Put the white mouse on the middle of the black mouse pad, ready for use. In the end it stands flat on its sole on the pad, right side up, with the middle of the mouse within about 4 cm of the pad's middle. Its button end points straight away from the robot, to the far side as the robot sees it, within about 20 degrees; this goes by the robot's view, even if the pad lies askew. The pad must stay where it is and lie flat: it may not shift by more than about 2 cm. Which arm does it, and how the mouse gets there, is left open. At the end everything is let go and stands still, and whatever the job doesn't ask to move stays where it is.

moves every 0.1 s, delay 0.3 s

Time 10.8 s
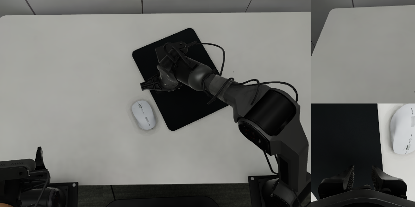C572 R513719337496599515404500473039 L426670279484551585599512512100

R478493463500493499521
R485495472500495499507
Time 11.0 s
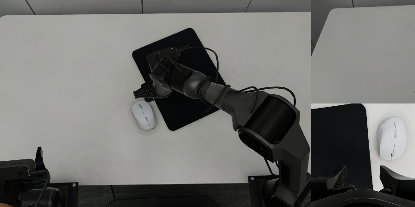C572 R507717330495599515406500466070 L426670279484551585599512512100

R494495485
R499495493
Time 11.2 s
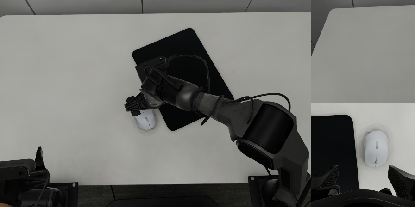C572 R500716320494599514409501459099 L426670279484551585599512512100

R502495497
R502495498
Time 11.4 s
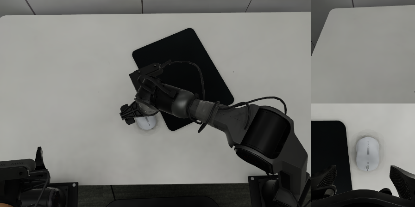C572 R499716318494599514410501457099 L426670279484551585599512512100

R502496498
R501497499
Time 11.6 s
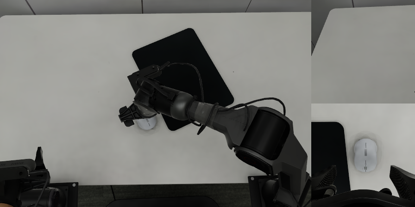C572 R498716317494599514410501457099 L426670279484551585599512512100

hold
hold
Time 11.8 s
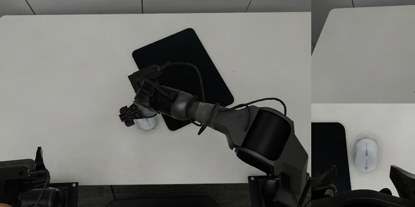C572 R499715317494599515410501457099 L426670279484551585599512512100

hold
hold
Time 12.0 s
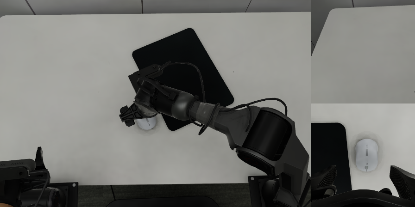C572 R499714317495599514410501457099 L426670279484551585599512512100

R495514501
R491528501500498501500
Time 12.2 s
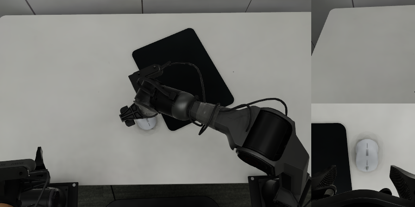C572 R499714317495599514409502458099 L426670279484551585599512512100

R491542503
R491552505
R494546506
R495537505
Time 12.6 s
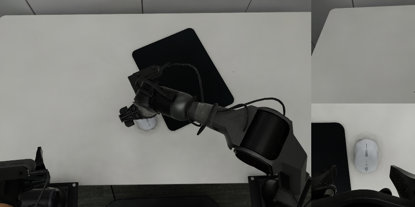C572 R498719317494599514410501457099 L426670279484551585599512512100

R496525504500499501494
R497518504500500501494
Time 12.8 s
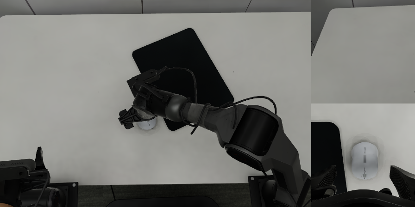C572 R497727317495599514410502456099 L426670279484551585599512512100

R499512503500500500488
R500509502500500500488
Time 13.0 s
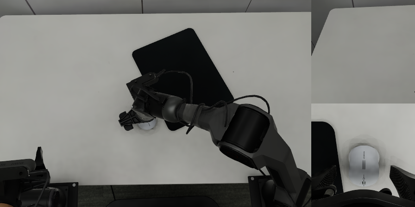C572 R496731318494599514410501455097 L426670279484551585599512512100

R500508502500500500488
R499507502500500500488
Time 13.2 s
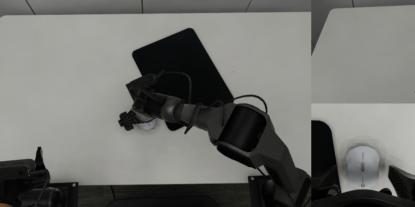C572 R496732318494599514411501455092 L426670279484551585599512512100

R500507502500500500488
R500507502499500500488
